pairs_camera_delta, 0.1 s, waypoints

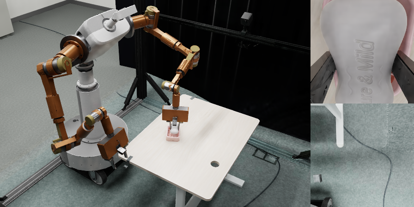R -176 287 1580, 25 88 40, -55 47 -69, 84. L 119 150 1954, -1 83 56, -99 -7 9, 40. Camera 1294, 0 -83 -56

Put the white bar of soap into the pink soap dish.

R: position x=+2 y=-3 z=+0 rotation rx=+0.1 ry=+0.0 rz=-0.1 grip=-1 | L: position x=+2 y=-1 z=-1 rotation rx=+0.0 ry=+0.1 rz=+0.1 grip=-11
